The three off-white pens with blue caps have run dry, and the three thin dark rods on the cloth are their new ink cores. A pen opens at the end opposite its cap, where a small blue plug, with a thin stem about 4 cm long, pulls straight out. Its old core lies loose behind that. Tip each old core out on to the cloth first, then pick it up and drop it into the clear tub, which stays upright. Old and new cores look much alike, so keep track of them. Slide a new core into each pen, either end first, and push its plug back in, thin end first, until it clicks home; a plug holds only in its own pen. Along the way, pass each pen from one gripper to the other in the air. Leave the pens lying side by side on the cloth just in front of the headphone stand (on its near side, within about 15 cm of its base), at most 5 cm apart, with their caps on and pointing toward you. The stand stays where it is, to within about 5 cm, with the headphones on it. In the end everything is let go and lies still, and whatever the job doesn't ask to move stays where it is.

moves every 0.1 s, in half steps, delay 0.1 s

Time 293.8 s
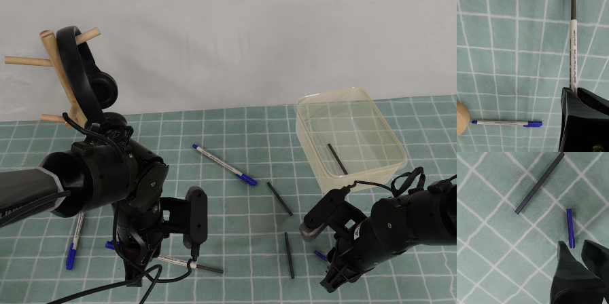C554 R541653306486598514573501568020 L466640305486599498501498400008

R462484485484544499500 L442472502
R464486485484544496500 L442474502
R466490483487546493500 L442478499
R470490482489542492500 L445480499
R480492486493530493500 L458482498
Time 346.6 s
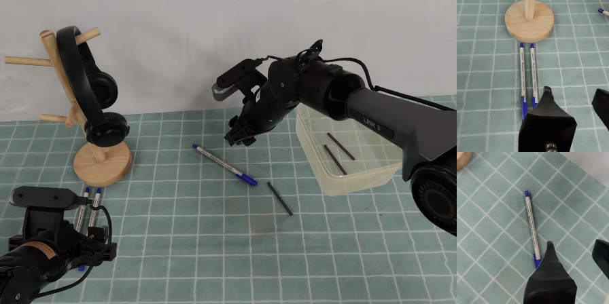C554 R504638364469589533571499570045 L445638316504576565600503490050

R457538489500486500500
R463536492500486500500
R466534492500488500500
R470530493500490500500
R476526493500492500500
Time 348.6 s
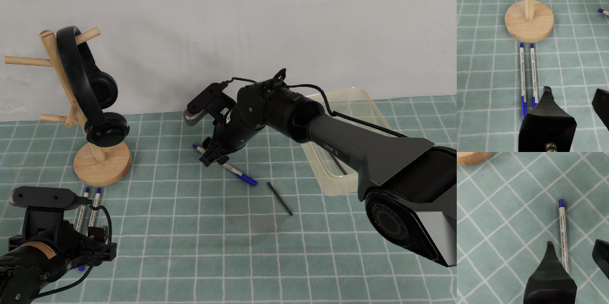C554 R491648363463588529562500578045 L445638316504576565600503490050

hold
hold
R493514507500498500480
R485526513500500500480
R483532514500500500490
R486532511
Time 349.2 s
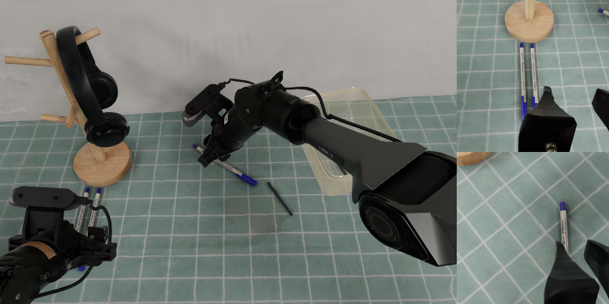C554 R490651364463588529561500579026 L445638316504576565600503490050

R493518507
R499514507
R499512507
R497514509
R500510506
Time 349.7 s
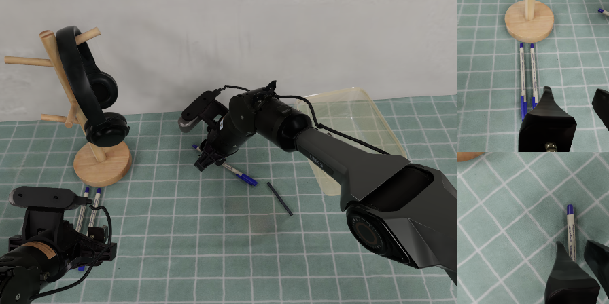C554 R488655365462588529561500580026 L445638316504576565600503490050

R501512504
R501512504
R501514504
R501510504
R501506504
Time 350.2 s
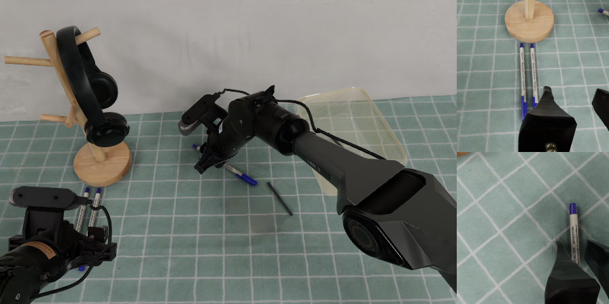C554 R488658365463588528561500580026 L445638316504576565600503490050

R503506503
R503506503
R504506501
R501506501
R503506503501502499475
R503506500501502499475
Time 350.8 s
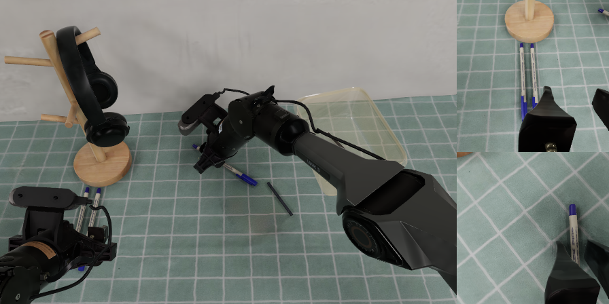C554 R487658366463588529561500579018 L445638316504576565600503490050

R501506499500500500490
R501506499500500500493
R501504499500500500493
R501504499500500500493
R501504499
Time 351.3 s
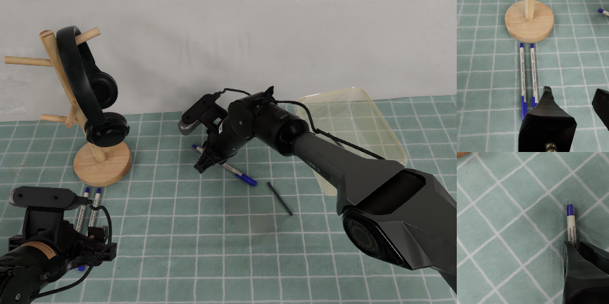C554 R488658366463588530561499579008 L445638316504576565600503490050

R501504499
R501504499
R501504499
R501504499
R501504499
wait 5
R501470493496502504494 L524480501501496487500
R501438484494506509493 L550458504503492472500
R500416472485512519493 L571440505502490463500
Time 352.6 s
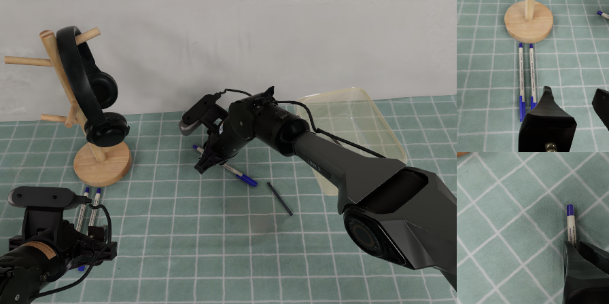C554 R488658365463588529562500579008 L446636315506576565600499492050

R494394469482518530493 L581428512504488459500
R488376472481524537493 L586422512500488458500
R487372473482526541493 L589420512498486456500
R486372472482528541493 L589420509494486458500
R487376470482528541493 L588420508492484456500
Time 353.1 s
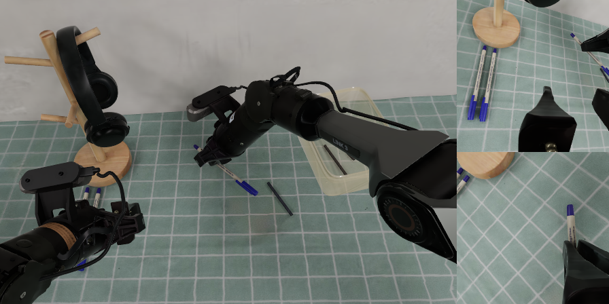C554 R489646356454587519569521570008 L461624317519572566597475499050

R487376470483528540494 L585424508488482458500
R488374472483528540493 L585426508487480459500
R488374469482528541494 L582426508488480463500
R490374468482530541493 L579426508490478468500
R491374469482530541494 L576426508491476472500
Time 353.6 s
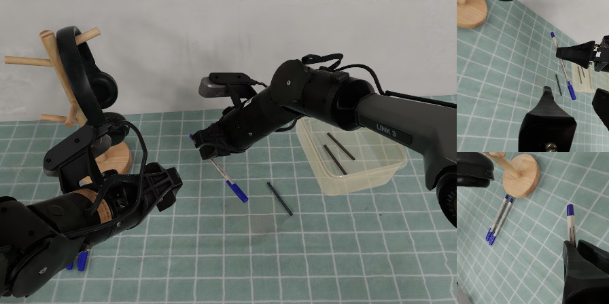C554 R489628347439578515572547551008 L478609318531570564585449514050

R491374469482530541493 L576430508491474472500
R491390477488524535493 L551458508493482482500
R494410486492518528494 L526482505497490492500
R494428494496514521494 L510498504
R496438499500510517494 L507502504
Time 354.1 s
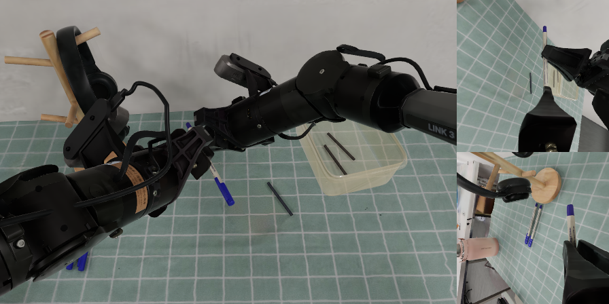C554 R488611339426565517567568529008 L490596319534567566571436529050

R497442500500510514494 L507502504
R497442500500508514494 L509502503
R496442499500508514494 L506500503
R494442500502508516493 L503500503
R496446501502506513494
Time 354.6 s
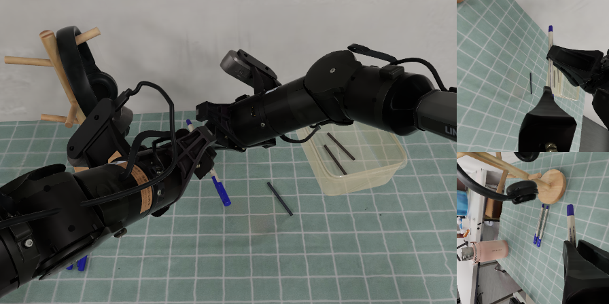C554 R488608338424562518564573524008 L490597320533567566572436529050

R496452504504504510493
R496456504506502508493
R496458504506502508494
R494458506506502508493
R496458507507502507494
